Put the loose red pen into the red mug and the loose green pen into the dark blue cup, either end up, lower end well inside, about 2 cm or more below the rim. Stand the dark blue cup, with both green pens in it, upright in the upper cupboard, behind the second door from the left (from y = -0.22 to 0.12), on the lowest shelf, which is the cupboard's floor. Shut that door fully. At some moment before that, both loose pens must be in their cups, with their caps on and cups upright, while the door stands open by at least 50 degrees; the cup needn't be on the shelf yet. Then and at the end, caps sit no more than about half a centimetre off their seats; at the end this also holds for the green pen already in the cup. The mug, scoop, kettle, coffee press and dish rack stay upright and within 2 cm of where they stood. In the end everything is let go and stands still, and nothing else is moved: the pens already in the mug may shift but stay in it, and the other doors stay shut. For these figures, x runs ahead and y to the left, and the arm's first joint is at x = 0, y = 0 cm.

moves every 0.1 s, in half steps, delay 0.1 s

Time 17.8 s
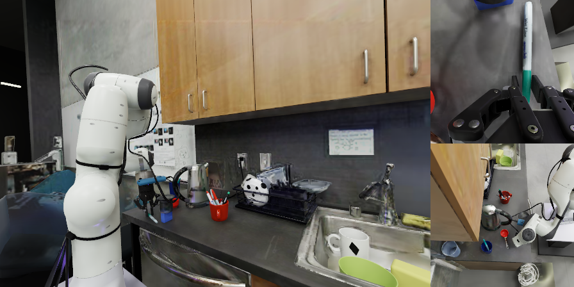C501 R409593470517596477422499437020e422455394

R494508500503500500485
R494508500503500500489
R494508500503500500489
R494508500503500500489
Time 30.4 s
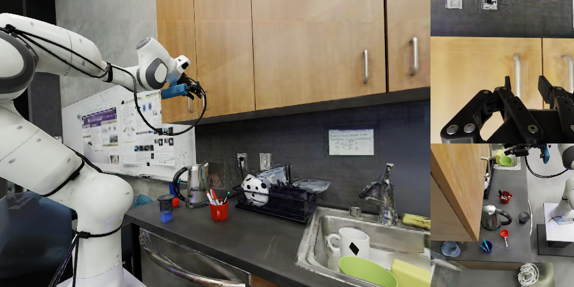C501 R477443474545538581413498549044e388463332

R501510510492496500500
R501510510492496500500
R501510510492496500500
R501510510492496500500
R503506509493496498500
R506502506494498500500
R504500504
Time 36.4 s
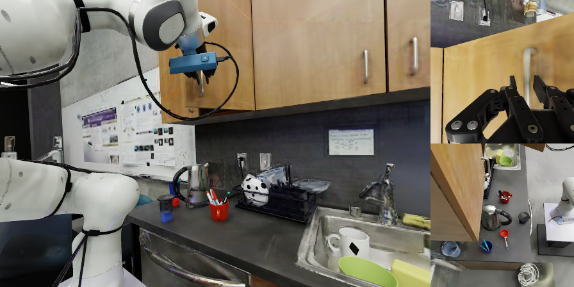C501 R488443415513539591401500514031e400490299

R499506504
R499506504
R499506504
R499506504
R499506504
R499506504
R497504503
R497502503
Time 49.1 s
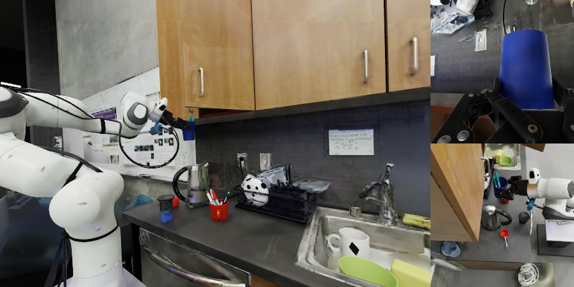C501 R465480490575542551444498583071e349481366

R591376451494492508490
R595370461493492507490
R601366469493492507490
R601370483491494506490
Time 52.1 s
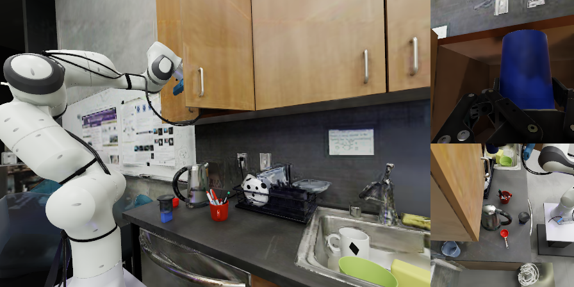C501 R497437480572547551443500582071e376460372

R542502535
R573500555
R599498568
R615494578
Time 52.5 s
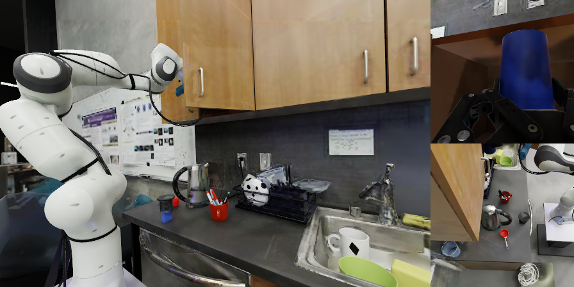C501 R501439484571549550442501581071e380458374

R619492583506498497490
R615498584507498499490
R609504584507498499490
R575514564508498500490
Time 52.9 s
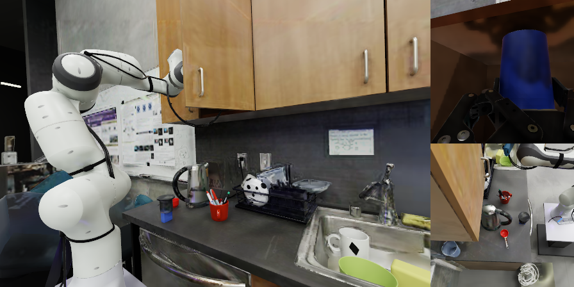C501 R517441494572549549442503581071e395454381

R544522546508498500490
R516522529508500500490
R501522518506500497490
R493514513504502496490
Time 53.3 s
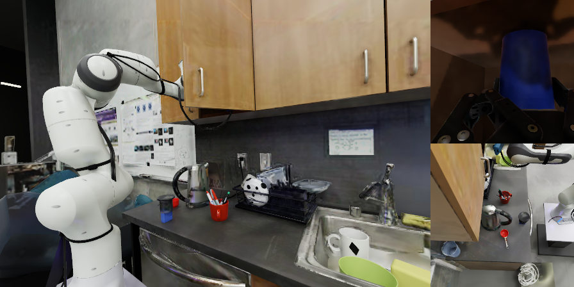C501 R526445500570550551441501581071e406453384

R493512507504502496490
R494510506504502496518
R496510504504504496518
R496510504504504496518
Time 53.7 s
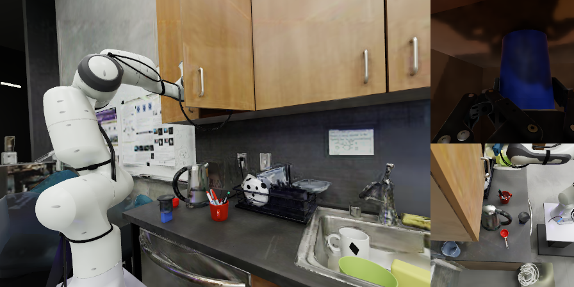C501 R526445500570549552440500580073e406453384

R494512503503504497512
R496512501
R496512501
R496514501
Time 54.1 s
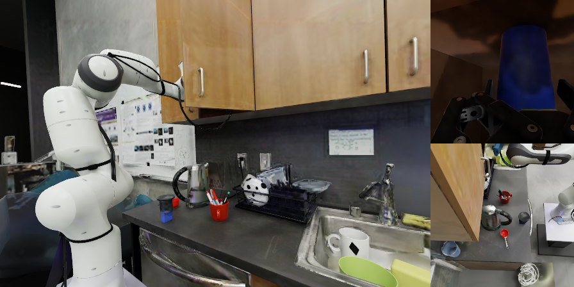C501 R525445501570549552440500580089e406453384

R496512501
R496512501
R496512501
R496512501
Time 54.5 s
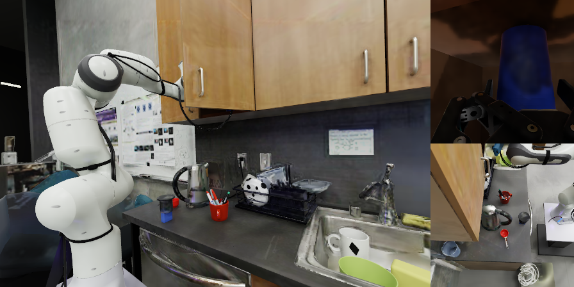C501 R525445501570549552440500580089e406453384

R496514501
R475506485
R455498468
R427484448
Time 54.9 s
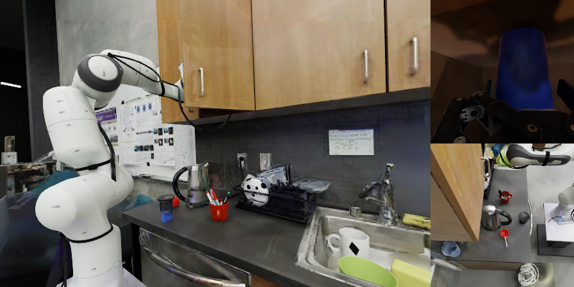C501 R525446501571548552441500581089e405453384

R404478432
R378476412
R360478393
R344480376e345548405
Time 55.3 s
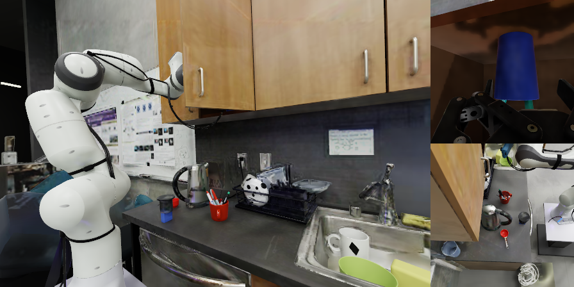C501 R513441494571547552441499581089e393454379

R333482364499500499500e345560391
R330488356500496500500
R333492350501494501500
R340496343500490503500
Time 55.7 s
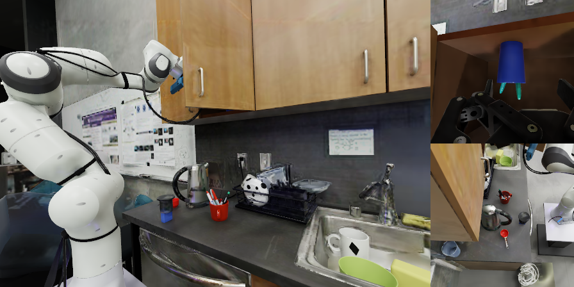C501 R491434477573546551442501581089e373461366

R346496340500488503500
R356496336501482504485
R366498335501478504485
R384498328503470506473
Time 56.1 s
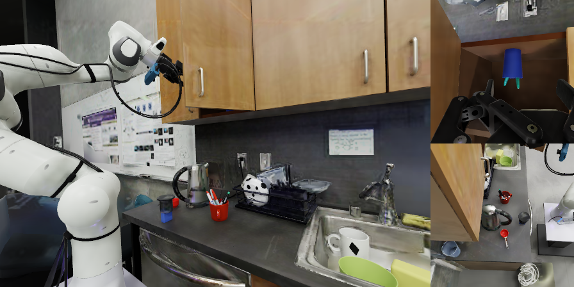C501 R469430455571545554439501580081e359474349

R398496323503464506483
R434496319501452507468
R463494318501444507475e558558350
R523494333501436507464e599524355
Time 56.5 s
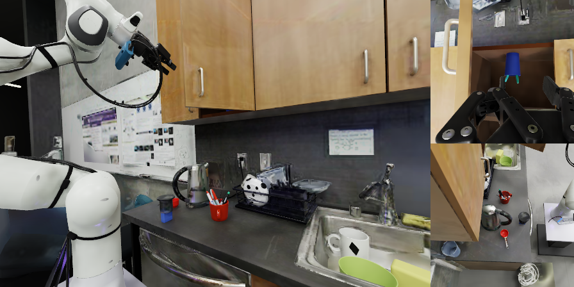C501 R455425426564545563430500571052e357486331

R566492350498430507474
R621488392496432504462
R655482428494436503472
R670480494493444501482
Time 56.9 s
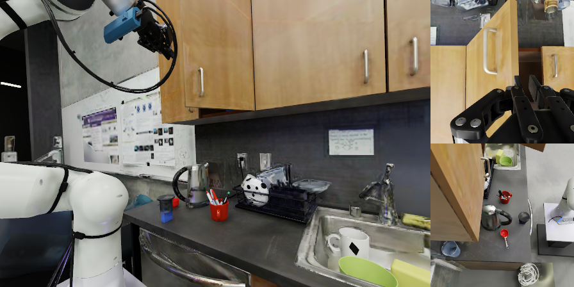C501 R464424401542544579412498548013e371489313

R675478545490454498492
R630480583489468497500
R586484598490480496500
R545484573493490496500
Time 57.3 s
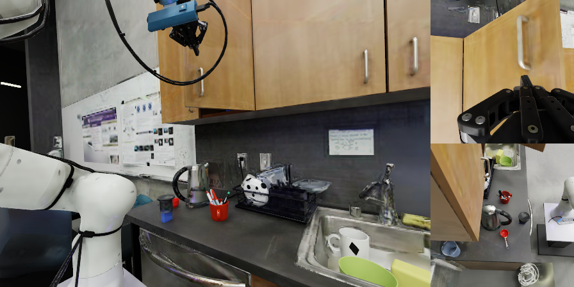C501 R486423404524545586404498528000e392479309

R523488541496494496500
R511490517
R507490507
R506494506
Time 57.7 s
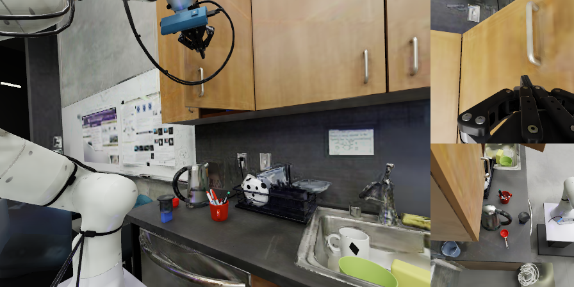C501 R490421410523547585404500527000e397474312

R506498509
R506500509
R507502510500494500500
R507502510500494500500
R505502511500494500500
R505502511500494500500
R505502511500494500500
R507502510500494500500
R497502525500494500500
R488502542
R478502558
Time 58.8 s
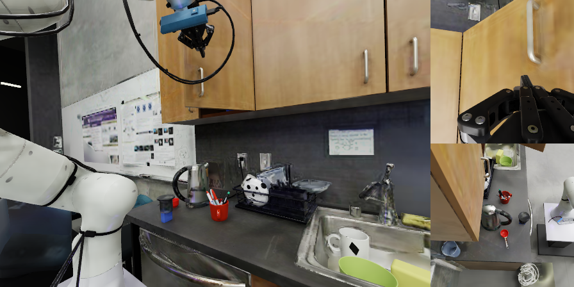C501 R489421410524547585404500527000e397474312

R472502569
R473504570503498503500
R473504567503502503500
R475506566504506504500
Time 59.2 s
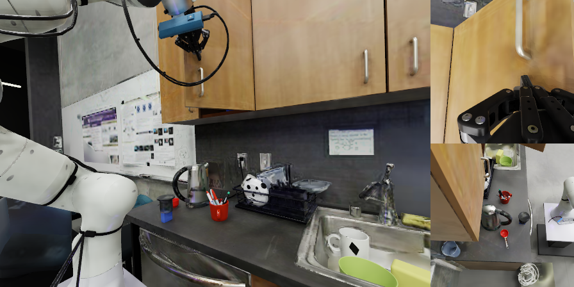C501 R485420417523548585403502526000e396473314

R473506570503508506500
R470508587503510506500
R467508604501514504500
R470510627501516504500
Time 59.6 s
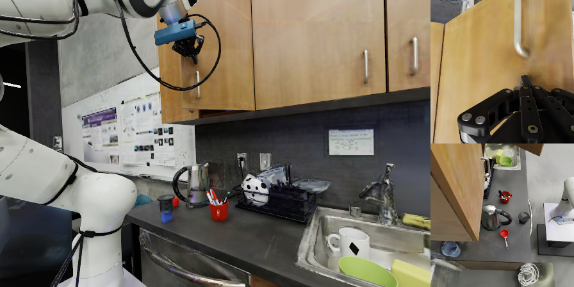C501 R481420427527548584404502529000e394471316

R472510641501520504500
R482512651503520506500
R492512655503522506500
R506510653501522504500
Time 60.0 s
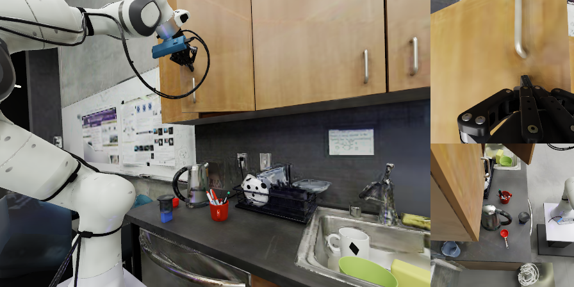C501 R475420446534547581408502538000e391466324

R517508647503522503500
R527504632501520501500
R533498615501518501500
R537492598501516501500
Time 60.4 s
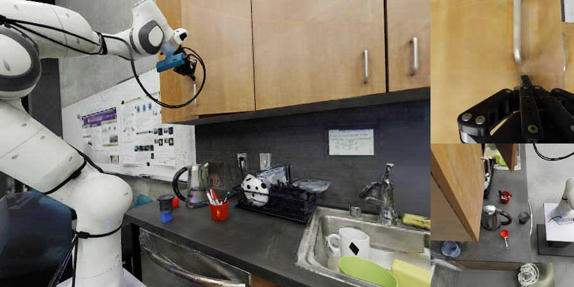C501 R475422467541547578411501546000e390460336

R538488588501516501500
R540486581501516501500
R541486580501514501500
R540486573501512501500
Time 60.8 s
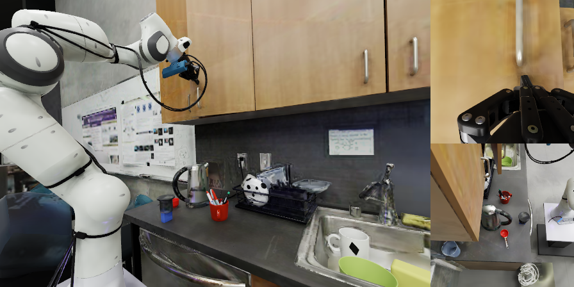C501 R479423479546548575415501552000e393456347

R537486564503512500500
R532486553503510500500
R528488543503508500500
R525488537503506500500
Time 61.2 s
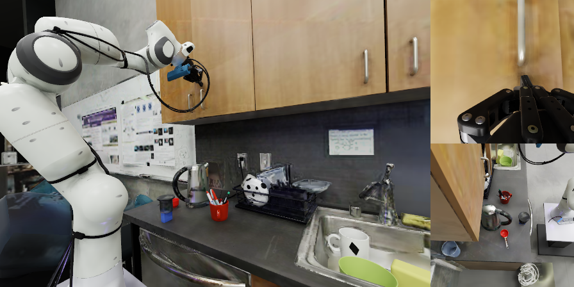C501 R484423488550548572417500556000e396453354

R523488533501506499500
R521488530
R518488527
R515488524
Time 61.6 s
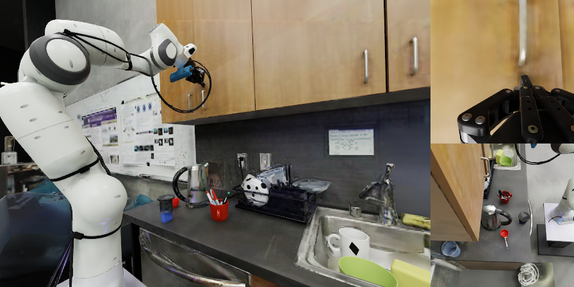C501 R486423491551548571418501558000e398452358

R514488523
R512490521
R514490523
R517490526
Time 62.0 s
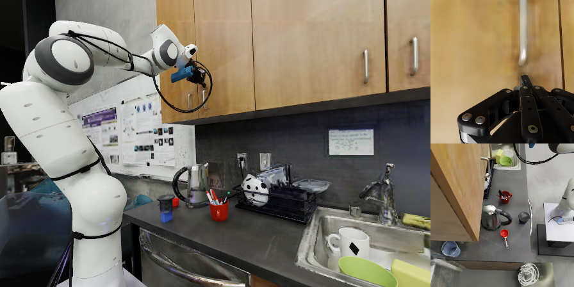C501 R487422493551548571419501558000e399452359

R518490530
R518490530
R518490530
R504490507503502500526
R489490486503502500526
R467490454503502500540
